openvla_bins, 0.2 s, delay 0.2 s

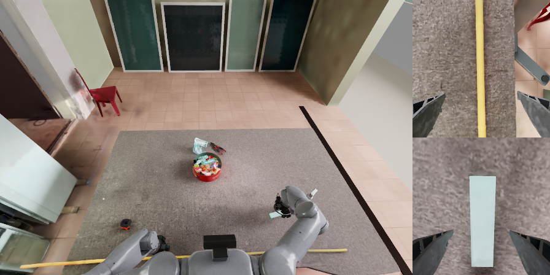R 508 516 1292, -1 69 72, -25 -70 67, 63. L -245 662 1059, 20 68 71, 2 72 -69, 82. Camera 1326, 1 -69 -72

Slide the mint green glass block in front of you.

128 130 130 128 128 128 190 128 128 128 128 128 128 254
